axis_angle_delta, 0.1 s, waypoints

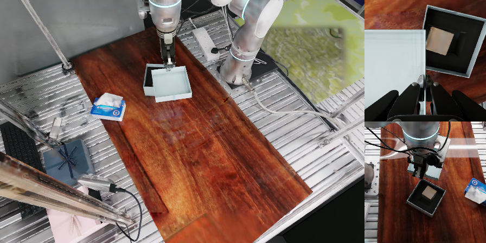R 356 -61 189, 0 0 -100, -30 -95 0, 2. Camera 610 508 893, -23 -39 -89, -88 47 3

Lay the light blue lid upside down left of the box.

position: 0.1 3.1 -2.3; rotation: 0.70 0.70 -0.16 0.2; gripper: 0.2
